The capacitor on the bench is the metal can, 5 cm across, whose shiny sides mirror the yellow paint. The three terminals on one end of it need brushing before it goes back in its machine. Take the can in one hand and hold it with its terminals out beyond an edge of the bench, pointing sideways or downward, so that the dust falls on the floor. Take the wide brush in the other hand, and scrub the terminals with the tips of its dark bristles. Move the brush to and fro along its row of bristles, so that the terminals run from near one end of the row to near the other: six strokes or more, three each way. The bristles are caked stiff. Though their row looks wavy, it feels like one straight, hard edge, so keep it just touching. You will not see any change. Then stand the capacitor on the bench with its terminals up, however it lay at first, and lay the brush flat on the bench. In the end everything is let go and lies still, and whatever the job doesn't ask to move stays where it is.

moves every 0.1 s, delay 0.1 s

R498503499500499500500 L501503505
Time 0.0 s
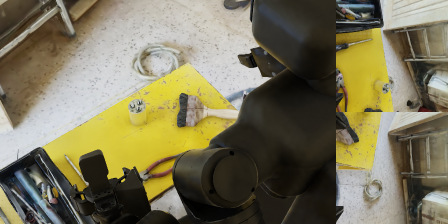C555 R556734467443561554569501572105e638724385 L462733367473558577594497535105e540703274

R497506497500497500500 L503506510
R493515493499493498500 L508514524502501501500e486498493
R491523490499490497500 L511521535504502501500e479499492
R487528488499487498500e533485521 L518529543504503499500
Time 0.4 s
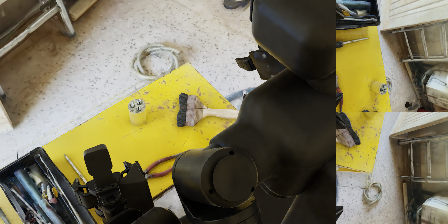C555 R553739465439562549562500578105e643722388 L464738376472555578594498535105e536705274

R487533486498485497500e532484526 L518531548505503500500
R489535487499485496500 L519530553507504501500e475518512
R487534486499485496500 L519532552507504501500e473519514
R486534485499485496500 L519533552507505501500
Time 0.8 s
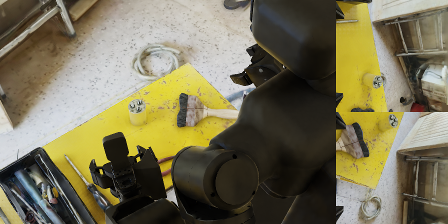C555 R547751460432565534544500590105e652717397 L470750396474548584595498531105e528711278

R485532486499485497500 L519533552507504502500
R485532486499485497500 L518532551508504503500
R486532487499485497500 L518532551509504502500e483522533
R487529488499486498500 L515530546509504502500e481519532
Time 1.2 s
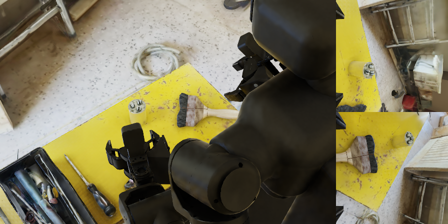C555 R540764454429568518524500597105e654715407 L476762417477536590597498526105e523720289

R488526490499488498500 L514528541508505503500
R492518493500492498500 L509520528506503503500
R495511497500495499500 L506513517504502501500
R497505498 L503506508e488502505
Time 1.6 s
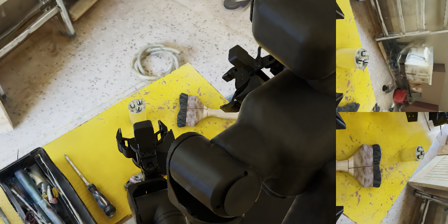C555 R537771451428569508512500599105e652715413 L480770429480526594598499521105e518725299

R499502500 L501502503e489500500
hold
hold
hold
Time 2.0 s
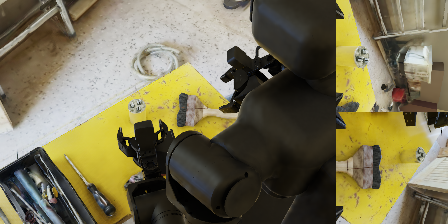C555 R537772451428569508511500599105e651715414 L481771430480526595598499521105e516726301

R500504500500500500494 L500502505
R500508500500500500494 L499505508
R498517499500499499476 L498511517
R497523498500499500479 L497516524e485507524
R496527498500499500472 L497519528500500500488e481507529
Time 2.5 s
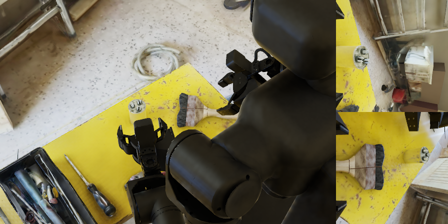C555 R536777451428569508510499599083e650716414 L480775436480526595598499521105e515727307

R497529498499499500482 L496521527499500501488
R496524498499500500484 L496519523499500500481
R497521499500500499491 L496515520500500500487
R496515500500500500495 L496512515500500500492e486501518
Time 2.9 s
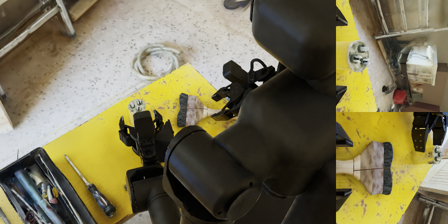C555 R535787450428570507509499600061e647718413 L478782446480526594598500521085e510729317

R497511500 L498509511e484499513
R498507500 L499506506
R499504499 L500503504
R500502499500500500460 L499501502500500500460
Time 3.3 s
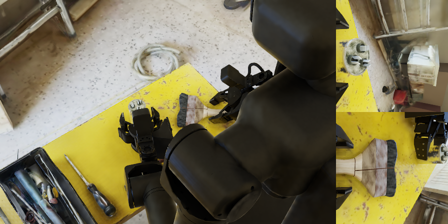C555 R534790451428569507510500600060e645719413 L477785449480526594598500521083e506730322

R500502499500500500460 L500500502500500500460e495499501
R502503500500500499460 L501500501500500500460e495499500
R503504500500501499460 L500500500500501501460
R503504500500501499460 L500500500500500500460
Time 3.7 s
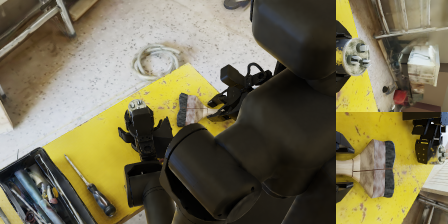C555 R533790451427568507509500600045e645719413 L478785449480526594598500521051e505729322

R503504500499500499460 L499500500500500500460
R503504500 L500500500500500500460
R503498500 L500497500
R503493500 L500493500
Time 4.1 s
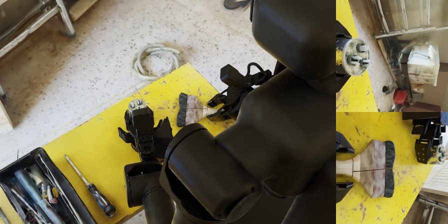C555 R533790451428569506509500600045e646719413 L478784449480526594598500521051e505729321

R502478500 L499485500
R499465500 L499478500
R498458501 L499474500e489496488
R499459501 L499474500e488496489
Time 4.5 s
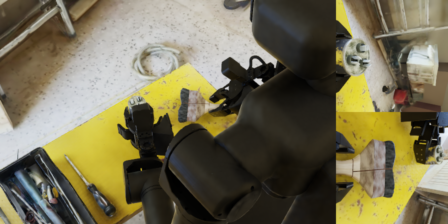C555 R534779450429570506509501600045e648717414 L477778449479527594598499521051e503729318

R499469501 L502481501
R499479501 L502486502
R500490500 L501494500
R500496501 L500497500
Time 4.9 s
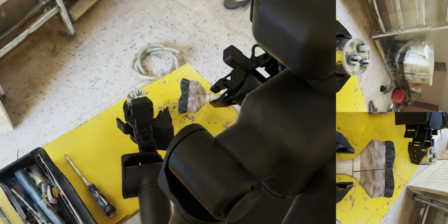C555 R534770450428569506509500600045e649716415 L478772449480526594598500521051e501728316

hold
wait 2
R498498503502500500490 L497498502498500504490
R495497506505499500490 L495496504497500507490
R487494514510496500490 L489489512493501515490
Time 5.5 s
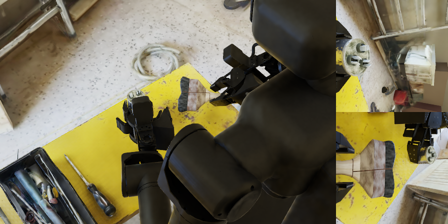C555 R534769452428569508509497600045e648716417 L477772449479528594598505521051e499727317

R481491521514494501490 L484485518488502523490
R475488528518493501490 L480478525485504529490
R473488530520493501490 L480477528483505531490
R471487531521492501490 L479476528482506531490
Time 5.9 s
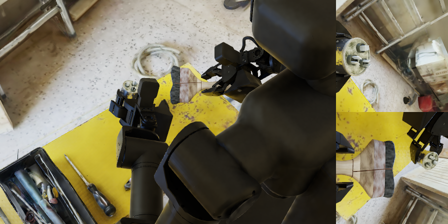C555 R525766462427566519500473596045e644715424 L468768457469539587588546511051e490724326

R472488531521492500490 L480477528480507531490
R472487531521492500490 L480477528478508530490
R471487531521492501490 L480478528477509529490
R472487532520492501490 L478478528477510529490
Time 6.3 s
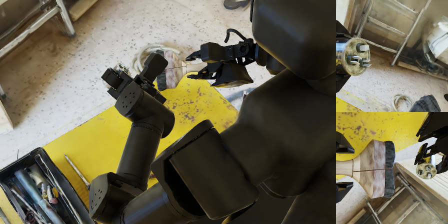C555 R514761475424558529490445583045e636714433 L459760467459550576560578481051e478716345

R472488532520492501490 L478479528476511528490e478461553
R471488527518493501490 L478480525478510525490e485461546
R472490522516495500490 L479482522479509522490
R473492511510497501490 L484488514485506515490
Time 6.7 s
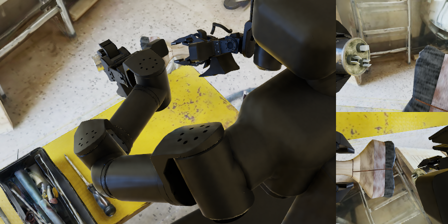C555 R504757487421549536483426565045e628713439 L451754476450559564526580446051e471703363

R473494502505498501490 L489489510493504510490
R476496495502498500490 L495497504496502504490
R478496493 L498498502
R485497495 L500497501
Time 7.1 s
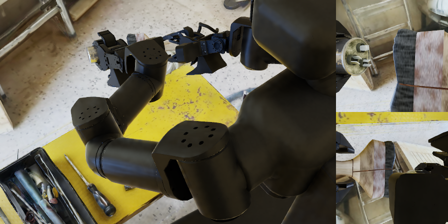C555 R495756486420548536482423561045e621713441 L449752479448559561518578440051e470696368

R490498497 L500498501
R496499499 L500498501
R498499500 L499498501
L499498501
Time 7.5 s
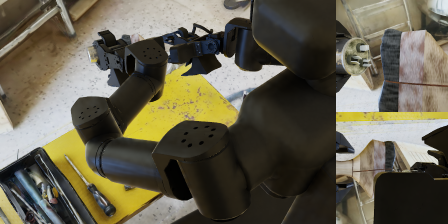C555 R492755485420548536482423561045e618714441 L449752479448559561518578440051e470696368

L499498501
L499498501
L499498501
L500498501
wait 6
R496507492
R491514484500500501490
R490516481
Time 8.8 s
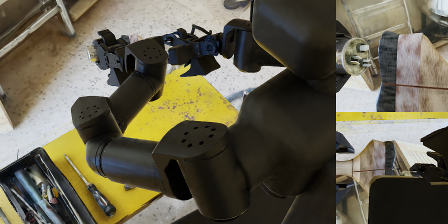C555 R490757483420547537483422561045e617715440 L449751479448559562518578440051e470696369

R492515484
R494509490
R496506494
R498496503
